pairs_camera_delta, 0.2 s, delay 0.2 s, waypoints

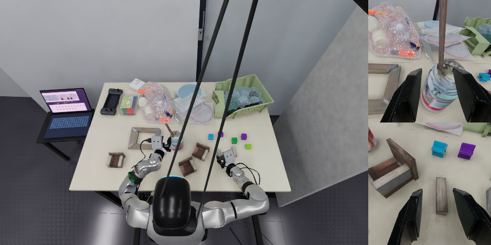R 203 181 1055, -34 -45 82, 92 -34 19, 39. L -92 79 981, 24 -63 74, 95 1 -30, 37. Camera 1034, -1 -55 -84

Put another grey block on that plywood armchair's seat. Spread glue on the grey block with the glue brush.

R: position x=+7 y=+2 z=+1 rotation rx=+0.6 ry=+0.1 rz=+3.3 grip=+1 | L: position x=+8 y=-2 z=-3 rotation rx=+0.3 ry=+0.8 rz=+0.6 grip=+1
